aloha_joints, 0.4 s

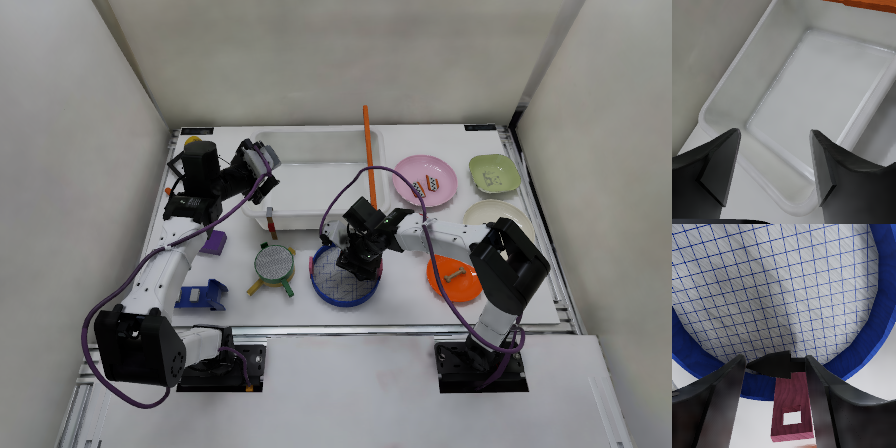R joints 48 99 62 -33 -12 -25, 221 -33 48, 8 38 -92, 97 -25 -2, 49. L joints -6 69 59 -13 36 40, 362 183 276, 68 -67 -31, -73 -55 -41, 57. Camera -201 36 959, 52 0 -85, -1 -100 0
[-0.108, 1.208, 1.026, -0.231, 0.624, 0.697, 0.66, 0.829, 1.727, 1.080, -0.573, -0.210, -0.445, 0.56]

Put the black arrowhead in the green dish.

[-0.108, 1.208, 1.026, -0.231, 0.624, 0.697, 0.66, 0.609, 1.615, 1.364, -0.946, -0.203, -0.442, 0.07]
